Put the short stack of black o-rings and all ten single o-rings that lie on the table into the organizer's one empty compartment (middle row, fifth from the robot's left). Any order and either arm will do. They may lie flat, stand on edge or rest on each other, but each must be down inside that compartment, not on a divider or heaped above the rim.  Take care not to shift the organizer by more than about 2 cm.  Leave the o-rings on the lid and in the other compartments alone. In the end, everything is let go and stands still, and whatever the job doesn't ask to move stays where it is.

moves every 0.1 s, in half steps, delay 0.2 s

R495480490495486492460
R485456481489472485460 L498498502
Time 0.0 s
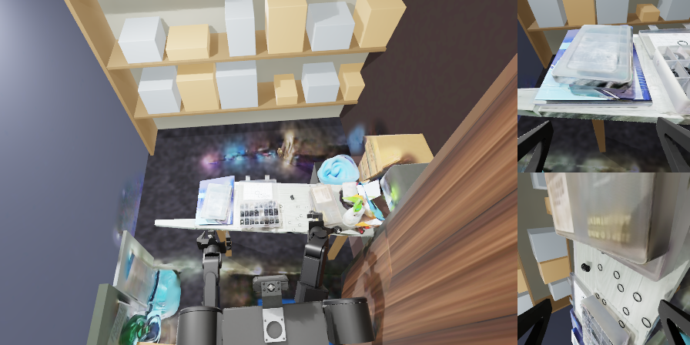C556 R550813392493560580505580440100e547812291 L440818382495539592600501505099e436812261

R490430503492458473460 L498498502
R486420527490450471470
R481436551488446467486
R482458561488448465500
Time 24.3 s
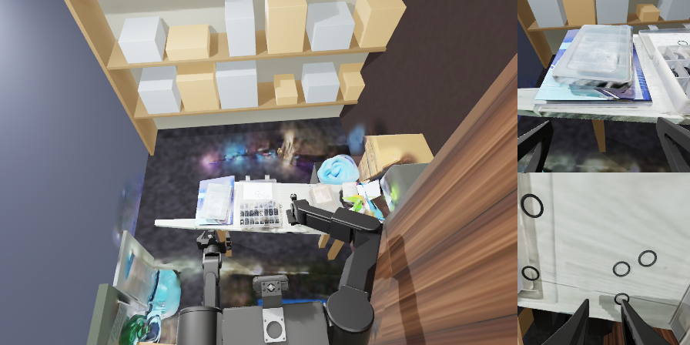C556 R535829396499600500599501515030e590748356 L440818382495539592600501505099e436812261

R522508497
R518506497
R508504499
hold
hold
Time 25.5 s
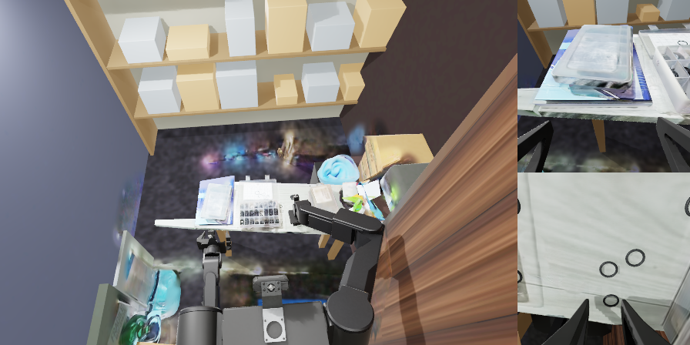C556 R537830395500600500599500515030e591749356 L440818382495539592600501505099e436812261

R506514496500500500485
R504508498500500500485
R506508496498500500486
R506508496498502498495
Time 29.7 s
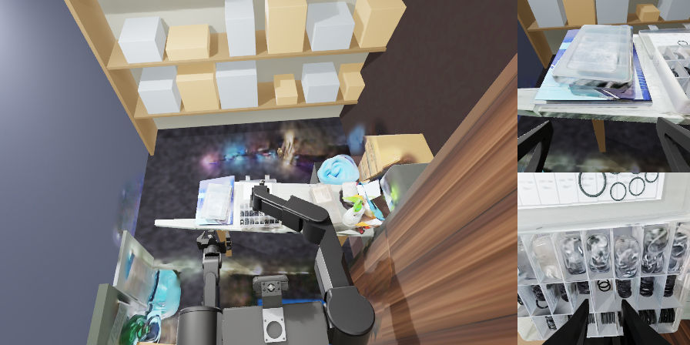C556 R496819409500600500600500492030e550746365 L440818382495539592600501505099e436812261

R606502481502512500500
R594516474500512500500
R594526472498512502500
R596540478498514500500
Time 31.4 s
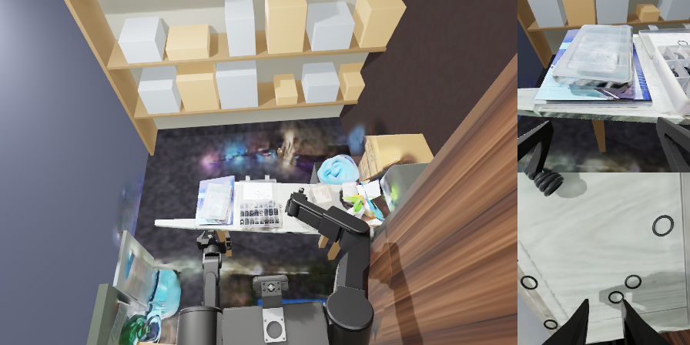C556 R534829405500600501596500471030e582755357 L440818382495539592600501505099e436812261

R510504501
R508502501
hold
hold
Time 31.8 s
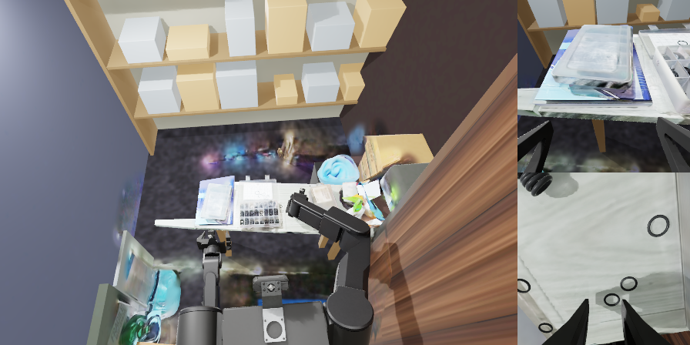C556 R536830405501600501596499471030e583756357 L440818382495539592600501505099e436812261

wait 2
R502502498
R504506496500502502500
R504512496
R502516494
R498510496500498500485
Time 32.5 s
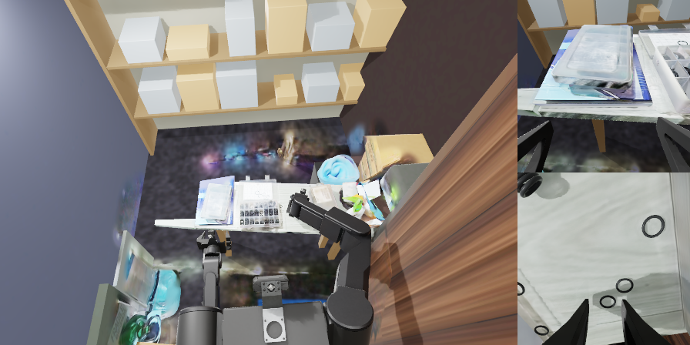C556 R537831404500600501595500469030e583756356 L440818382495539592600501505099e436812261

R498508496500500500485
R500508496500500498486
R500508496498500498495
R498480498498496500495
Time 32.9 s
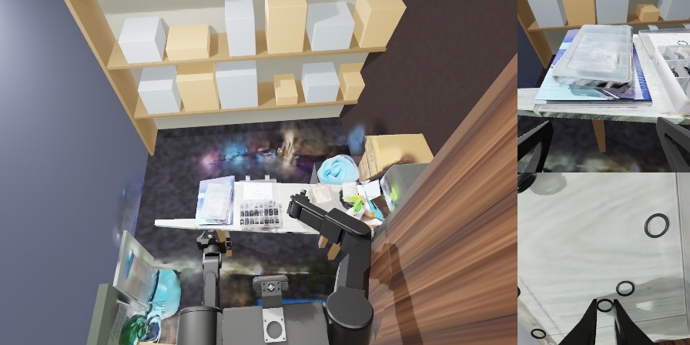C556 R536832404500600501595501470015e584757356 L440818382495539592600501505099e436812261

R494454500500492498495
R468432506502486498505
R429414517506482500500
R395434517506482500500
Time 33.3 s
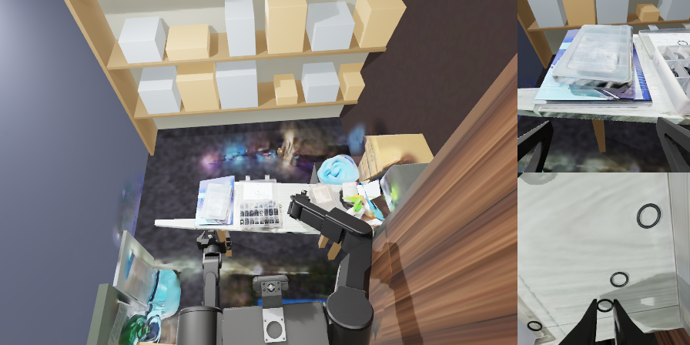C556 R536828403501600498596499472015e582754358 L440818382495539592600501505099e436812261

R365462509504478502500
R358486502500478502500
R375492510502482498500
R391490519504486496500
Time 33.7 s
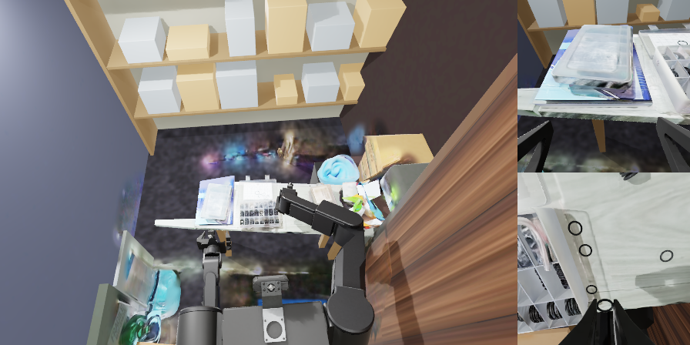C556 R516820404499600499599501483015e570749363 L440818382495539592600501505099e436812261

R393490517504486498500
R417496514502488498500
R441504512502490498500
R471506512504494496500
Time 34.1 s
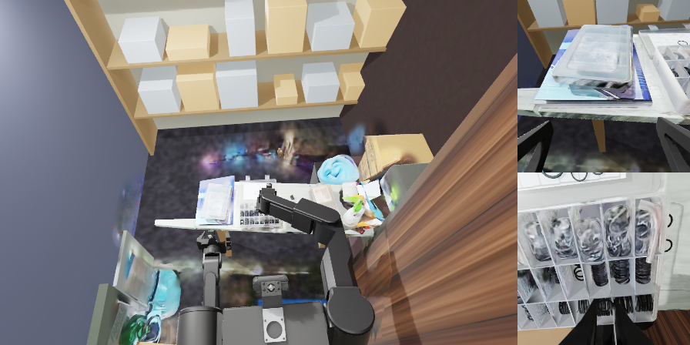C556 R496820405498600498600501493015e554748365 L440818382495539592600501505099e436812261

R483506509504496496500
R488502503504496498500
R484498501
R484496497
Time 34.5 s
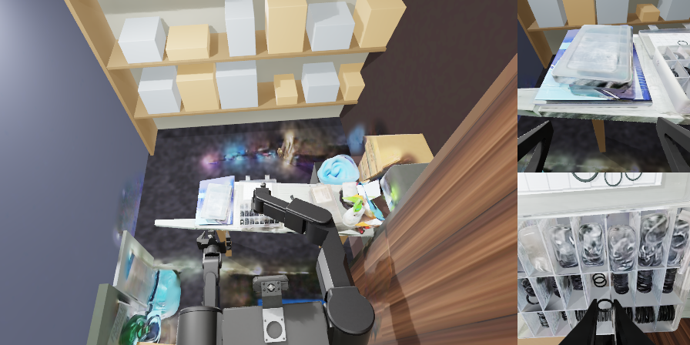C556 R495822407500600499600500494015e548748365 L440818382495539592600501505099e436812261

R484496497
R484496497
R484496497
R484496495
R490498497
R496498500
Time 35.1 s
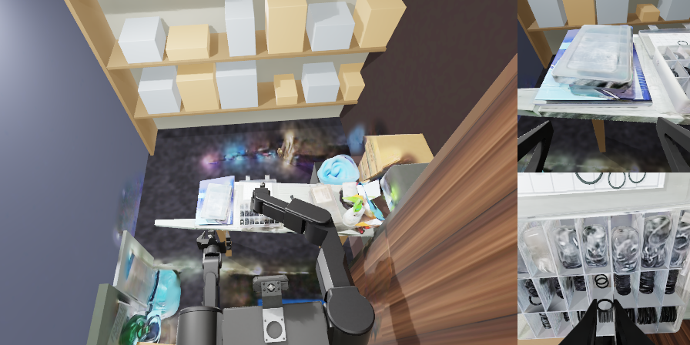C556 R493822407500600500600500495015e548748365 L440818382495539592600501505099e436812261

hold
hold
R500498502500498500516
R500500500500498500516
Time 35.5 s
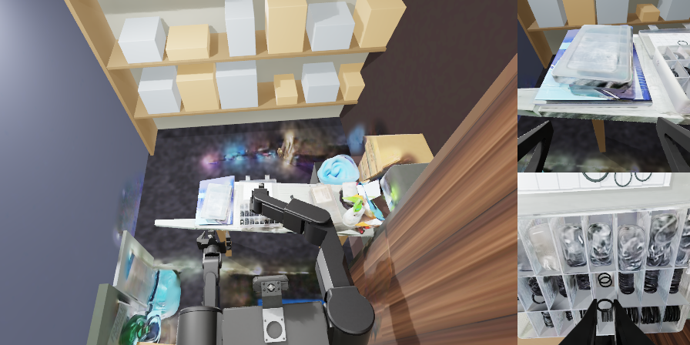C556 R493822407500600500600500496015e547748365 L440818382495539592600501505099e436812261

R518488501500498500511
R534476500500496500500
R574476505500492500500
R619484516502494498500
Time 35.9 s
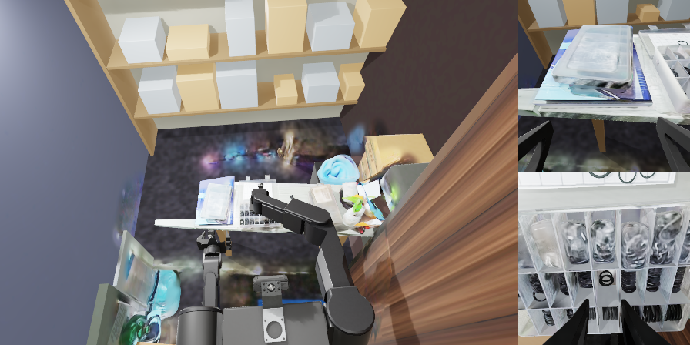C556 R492821405499600499600501499029e551748365 L440818382495539592600501505099e436812261

R639496513502494498500
R630498507500492498500
R618504502500492500500
R616510504500492500500
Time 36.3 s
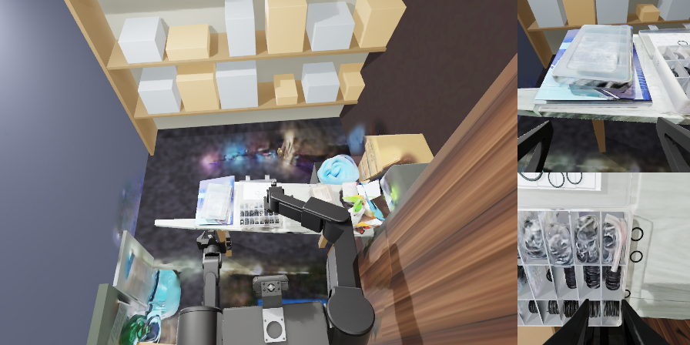C556 R514820407500600500600500505029e568745364 L440818382495539592600501505099e436812261

R614528504500494500500
R606546501500494498500
R577554493
R557550494496498498500
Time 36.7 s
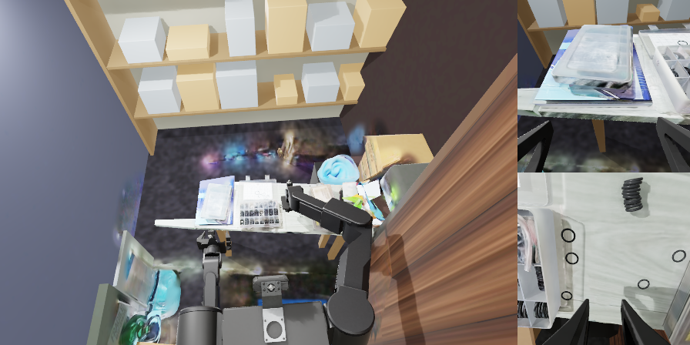C556 R532823408499600502599501513029e583745361 L440818382495539592600501505099e436812261

R540532501
R540522503498504496500
R536514500498506496500
R528510498
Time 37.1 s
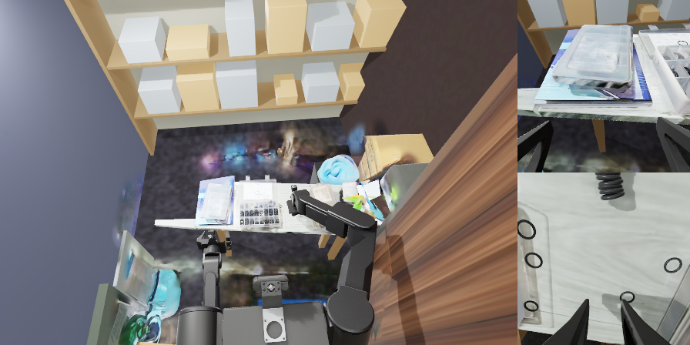C556 R537829408499600501599501517029e586748359 L440818382495539592600501505099e436812261

R524508498
R524508498
R524508498
R520506499
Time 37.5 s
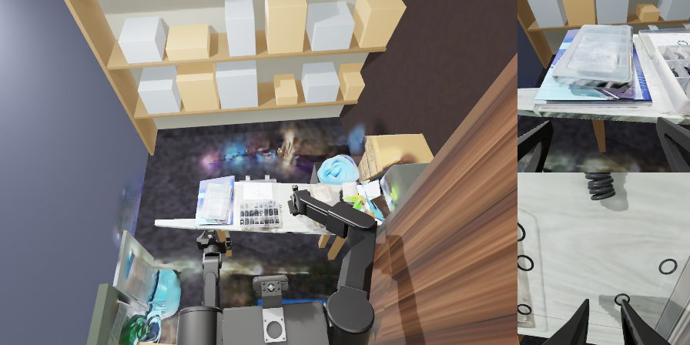C556 R538829408499600500599501516029e586748358 L440818382495539592600501505099e436812261

R510502501
hold
hold
hold
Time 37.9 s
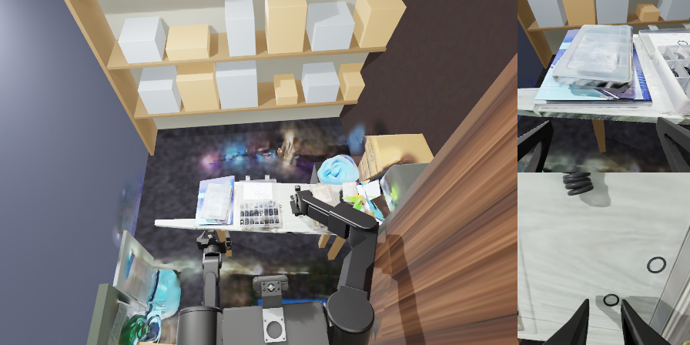C556 R540830408500600500599500514029e587748358 L440818382495539592600501505099e436812261

R504504500
R510508501
R510514499
R506516496
R502512494500500502485
R498508496500500502485
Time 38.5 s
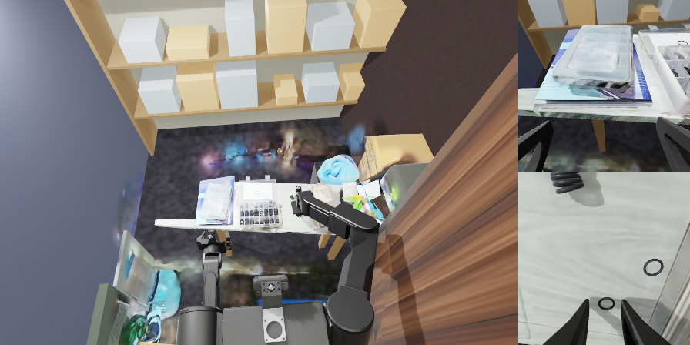C556 R542832407500600500599500514029e588749358 L440818382495539592600501505099e436812261

R502508494500502500486
R504508494498502500494
R504508494498500500495
R504508496498500498495
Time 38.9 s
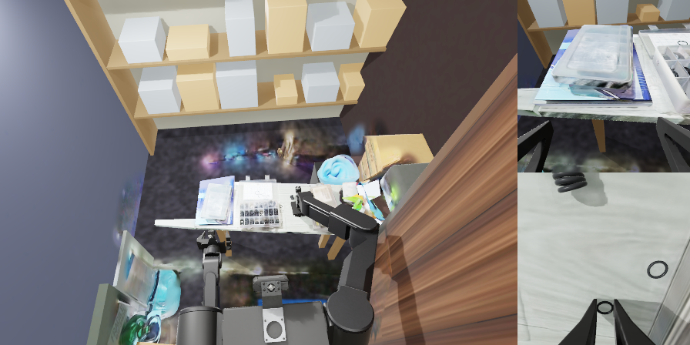C556 R541832408499600501599501515015e588749357 L440818382495539592600501505099e436812261

R504508496498502498505
R502482498498498500500
R500456498498492500500
R468428506502488500500
R427408519506484500500
R372422524508478505500
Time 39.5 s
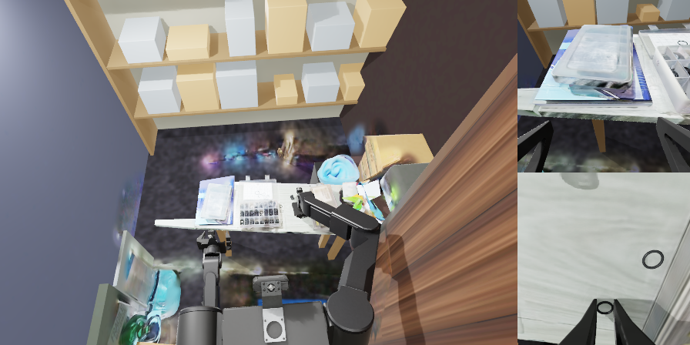C556 R543829406501600497599499515015e587747358 L440818382495539592600501505099e436812261

R332452517506476504500
R321476512504476502500
R338484517504480500500
R370480523504486500500
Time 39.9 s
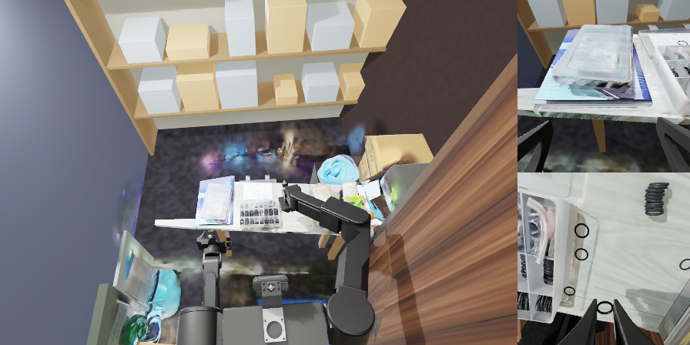C556 R518821408500600498596501528015e574743363 L440818382495539592600501505099e436812261

R386480524504488500500
R416488520504488500500
R437494516504490500500
R465496512504494498500
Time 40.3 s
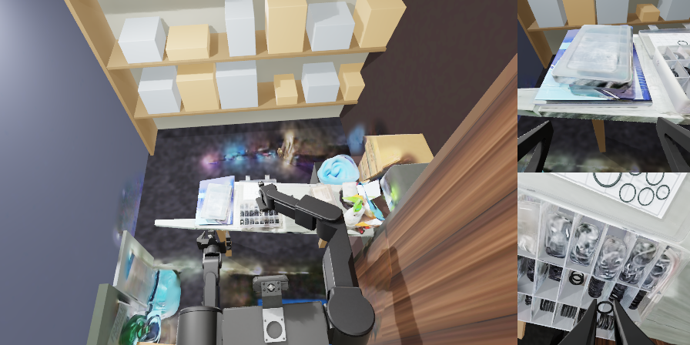C556 R497821410499600498593501537015e555744366 L440818382495539592600501505099e436812261

R475500508504494498500
R478494503504494500500
R478490499
R476490496502494502500
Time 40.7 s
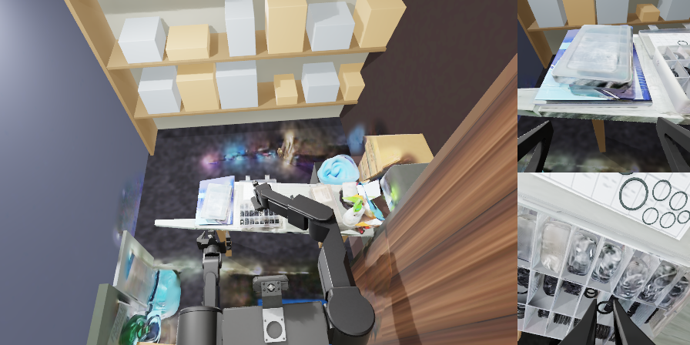C556 R495823412500600499592500538015e549744366 L440818382495539592600501505099e436812261

R476490496502494502500
R478490497e486486503
R478490497
R482486499
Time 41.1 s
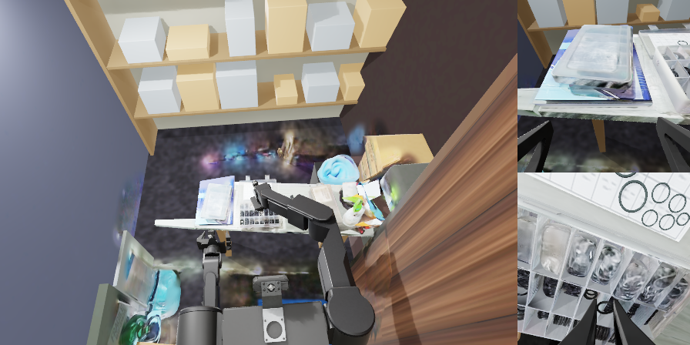C556 R495823412500600500592500538015e549744366 L440818382495539592600501505099e436812261

R484486503
R492490503
R498494502
R500496502
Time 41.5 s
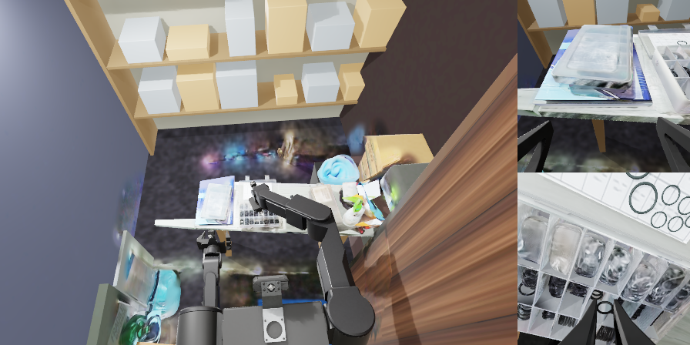C556 R493822412500600500592500540015e547743366 L440818382495539592600501505099e436812261

hold
hold
hold
hold
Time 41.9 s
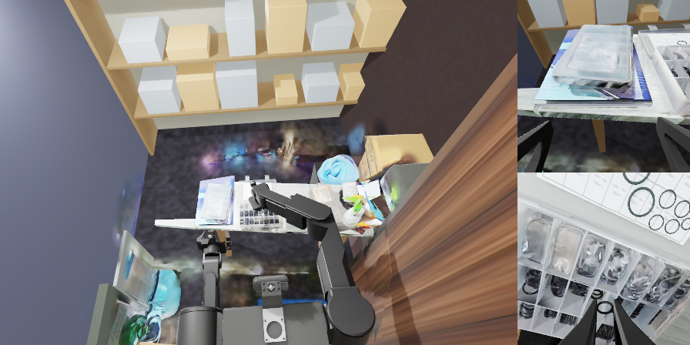C556 R493822412500600500592500540015e547743366 L440818382495539592600501505099e436812261

R498502500
R494502500
R494502500
R492502499
R496502500500500500516
R498504500500500500516
R510482501496486494511
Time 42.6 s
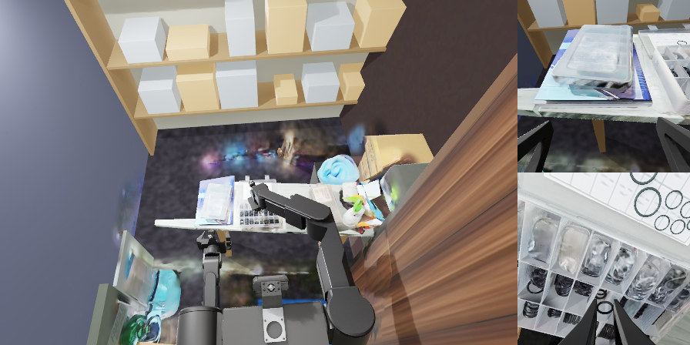C556 R492822411500600500591500541019e547742366 L440818382495539592600501505099e436812261

R520462503495470490500
R561460518497460488500
R601474523495452486500e555450510
R653500526493454482500e578460507
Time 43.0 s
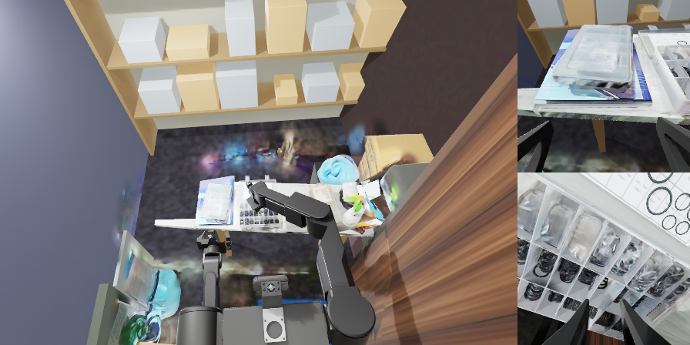C556 R492816411504600497580499560030e549738367 L440818382495539592600501505099e436812261

R668504529493456480500
R662500529495456482500
R655500526495456482500
R658500529493456482500
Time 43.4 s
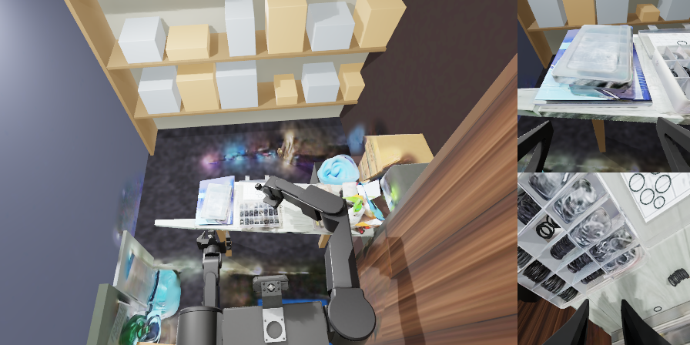C556 R518816413517598495550496587030e560731368 L440818382495539592600501505099e436812261

R660502531493458482500
R625534526495460482500
R589562520495462484500
R546568507495468486500
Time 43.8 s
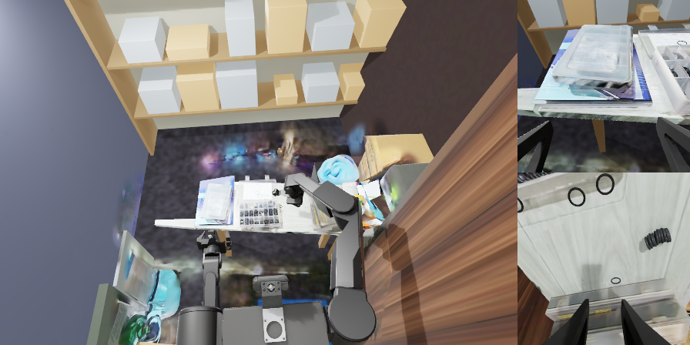C556 R544817418529596499513497599030e565730368 L440818382495539592600501505099e436812261

R509568493493472487500
R495544492494482494500e472542496
R500528498e492534495
R500518496498506504500
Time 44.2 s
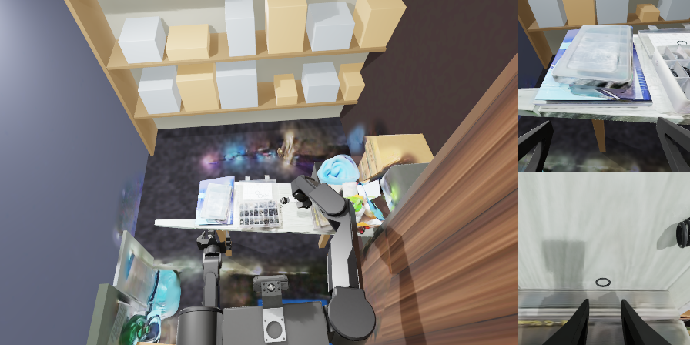C556 R549828419537593504491499600030e560734368 L440818382495539592600501505099e436812261

R510512497
R506508498
R500510496
R498510494
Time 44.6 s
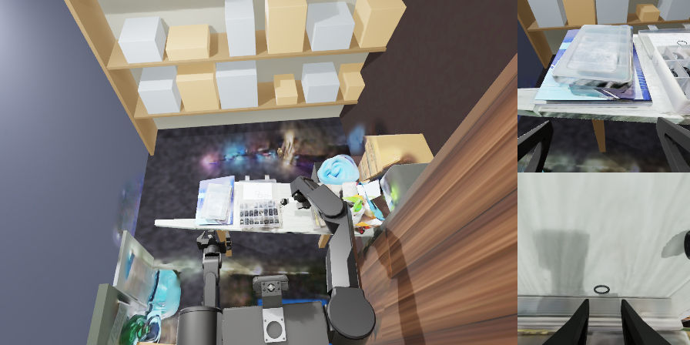C556 R550829419536593503493500600030e559737367 L440818382495539592600501505099e436812261

R498510494
R498510494
R500506496
hold
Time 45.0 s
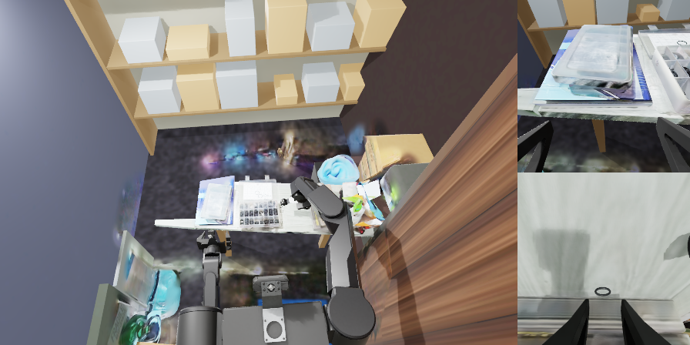C556 R550830419536593502493500600030e559737367 L440818382495539592600501505099e436812261

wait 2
R500504500
R502506500
R502512498
R504516496
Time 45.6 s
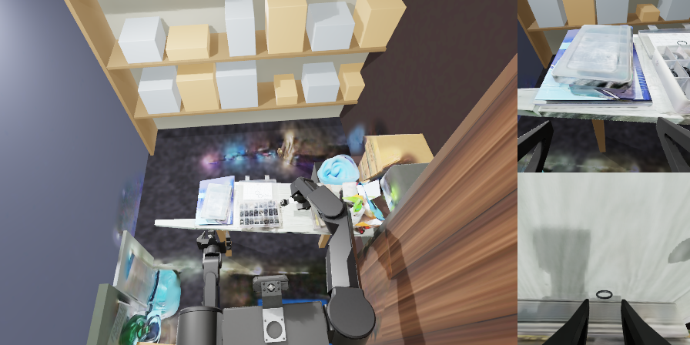C556 R550830419536593502493500600030e559738367 L440818382495539592600501505099e436812261

R504512496
R502504498
R502504498
R502504498
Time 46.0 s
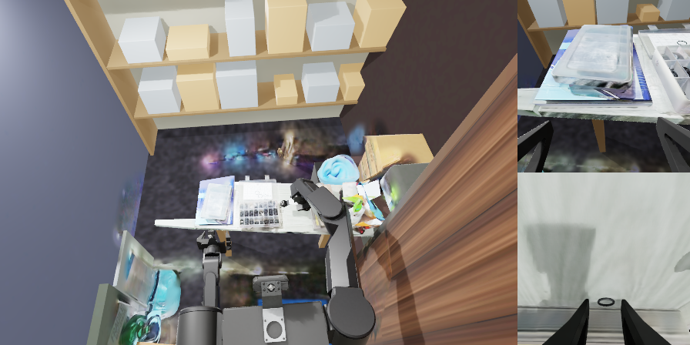C556 R550832418536593502493501600030e558739367 L440818382495539592600501505099e436812261

R502504498
R502504498
R502504498
R502504498
R502506498500500498485
R502508496500500500485
R502508494500500500486
R504506496500500500495
R506506496500500500495
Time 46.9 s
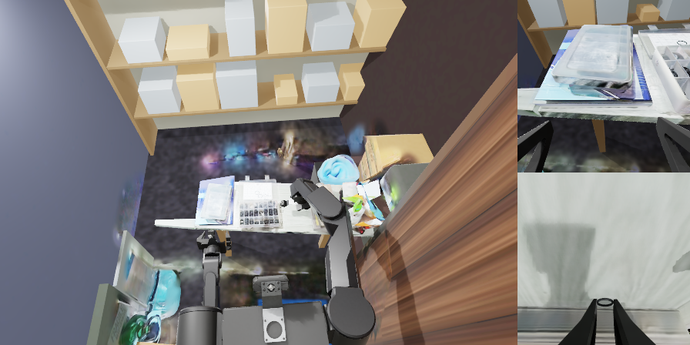C556 R550832418536593502493500600015e558739367 L440818382495539592600501505099e436812261

R506506496500500500495
R506506496500500500505
R502482496
R500456498500504500500
R468432492503526510500
R448414499511548515500
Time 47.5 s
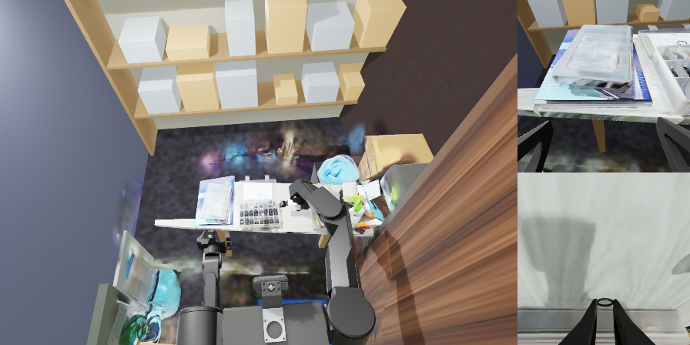C556 R548831416537593501494501600015e560737367 L440818382495539592600501505099e436812261

R417436488511550519500
R393466477511548521500
R382484470509546519500
R380496464507546518500
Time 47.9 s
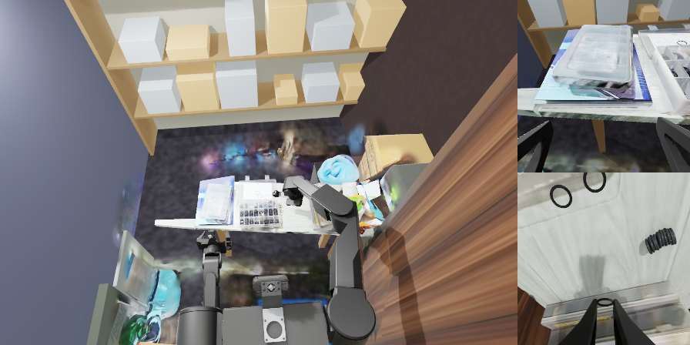C556 R534819416527596498535492593015e565735367 L440818382495539592600501505099e436812261

R368502461507546518500
R364498459507544520500
R376496466507544520500e448510503
R390496471507544518500e446508500
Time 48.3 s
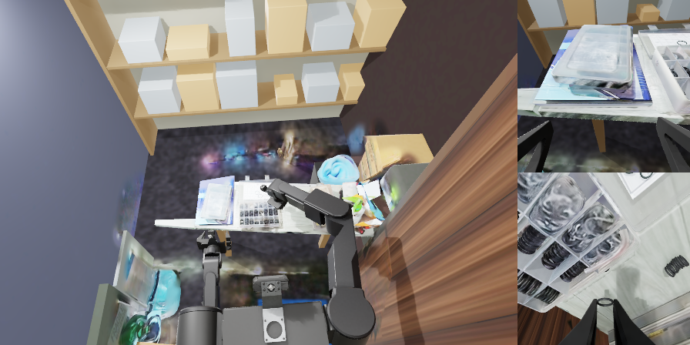C556 R512819411515599497569492572015e560738367 L440818382495539592600501505099e436812261

R423498481507534511500
R441506482505528510500
R469512486501524510500
R481510491501518508500
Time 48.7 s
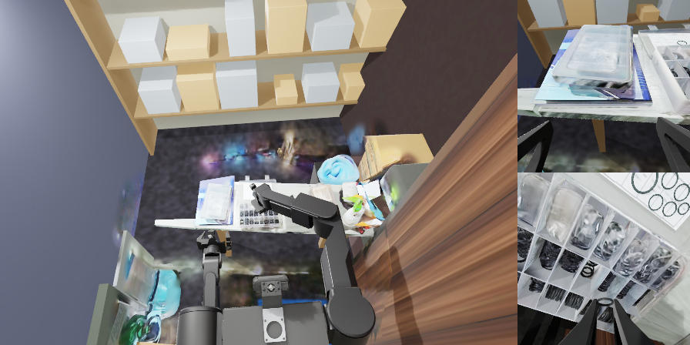C556 R496820408505600500588496547015e552741367 L440818382495539592600501505099e436812261

R490502497502510506500
R490498495
R492494495e496488502
R492496495e496488504
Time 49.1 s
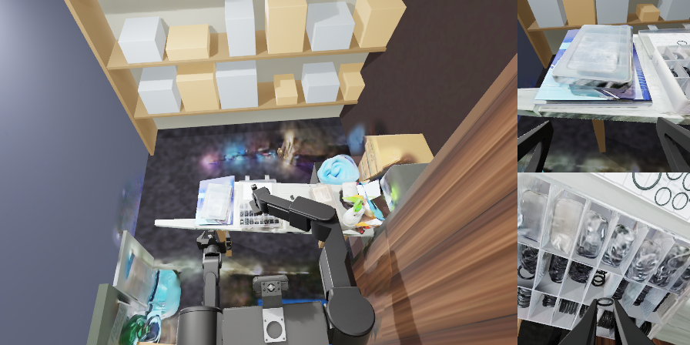C556 R494822407502600501592498539015e551744366 L440818382495539592600501505099e436812261

R500492502
R497486508
R496488506
R498494504
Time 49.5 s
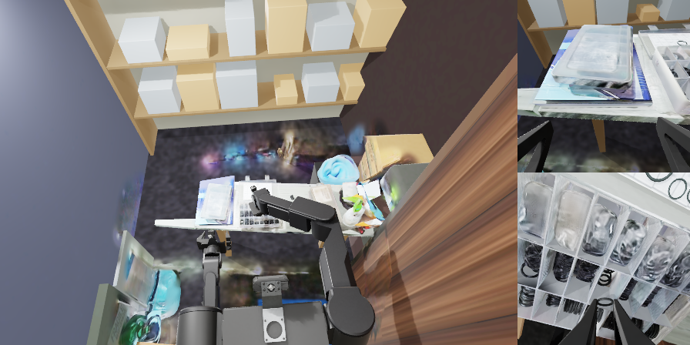C556 R493822406500600500592500539015e551744366 L440818382495539592600501505099e436812261

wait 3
R498500500
R496500500
hold
hold
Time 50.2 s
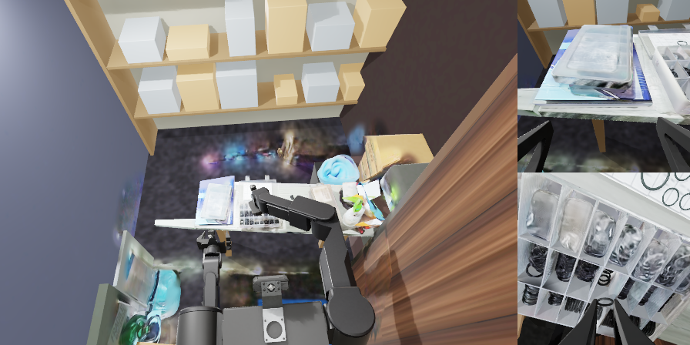C556 R493821406500600500592500540015e551743366 L440818382495539592600501505099e436812261

R502500502500500500514
R502500500500500500512
R512482505506490504508
R524464508511480509500e556470506
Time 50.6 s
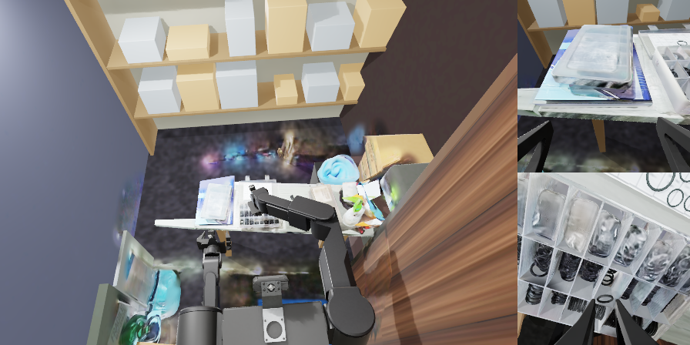C556 R492821406500600500591500540026e552742367 L440818382495539592600501505099e436812261

R561464516515472515500
R600480529517470515500
R617502526517472515500
R607506519517470517500
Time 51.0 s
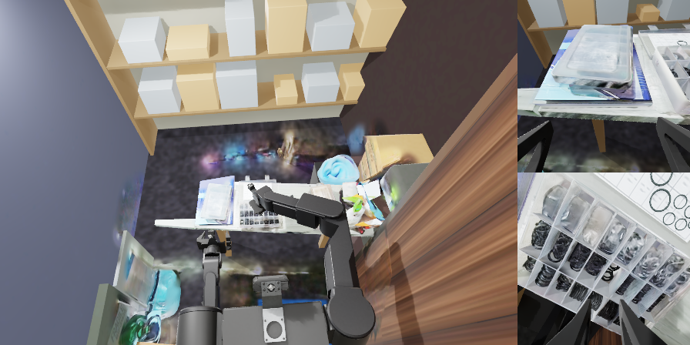C556 R498815409488599510581504559026e564738366 L440818382495539592600501505099e436812261

R597512515517466517500
R601518517517468515500
R579552515515474513500
R555584514515476513500e525550480
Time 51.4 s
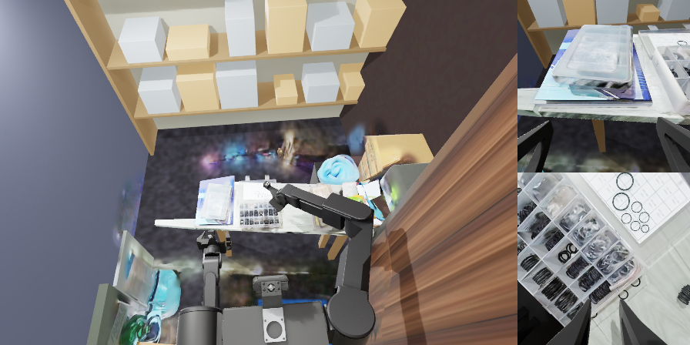C556 R513813413469593518560504580026e582738362 L440818382495539592600501505099e436812261

R530592502509480509500e501556488
R514574497504488506500
R502538504504492502500
R494522504
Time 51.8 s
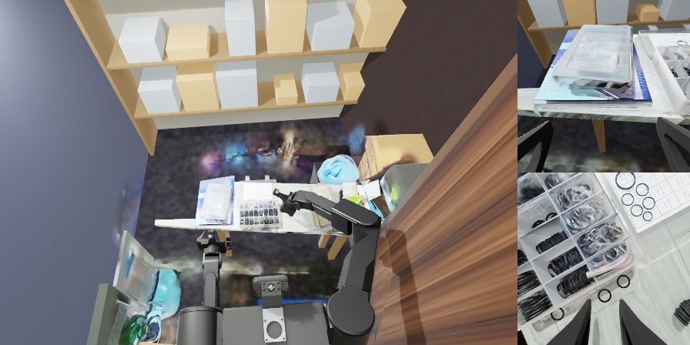C556 R519827414458588521545500589026e587743360 L440818382495539592600501505099e436812261

R498518498
R504516496
R506516494
R507516492
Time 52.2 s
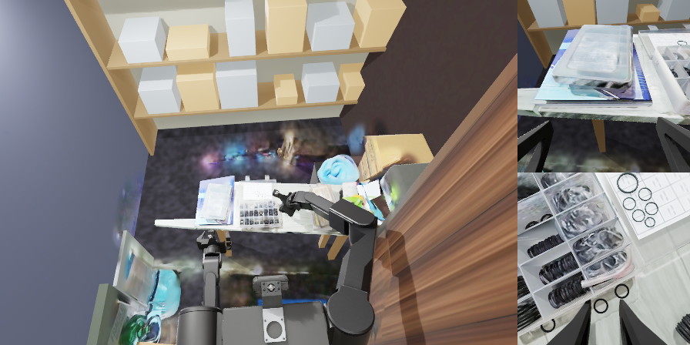C556 R517827416457588522544499590026e585744360 L440818382495539592600501505099e436812261

R505516492
R505516492
R504512494
R502506498
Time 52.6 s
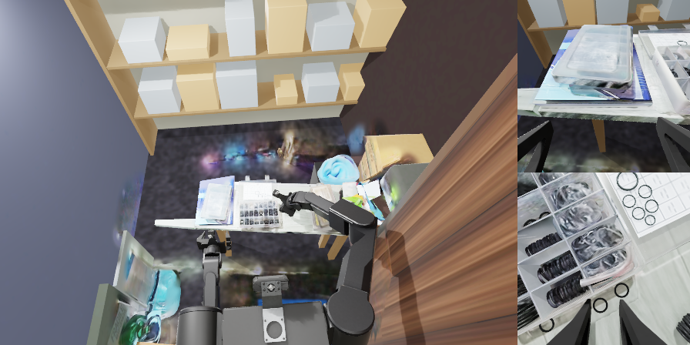C556 R517829415457588521544500590026e585745360 L440818382495539592600501505099e436812261

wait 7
R496504498
R494508498502500502500
R494514496
R498516494
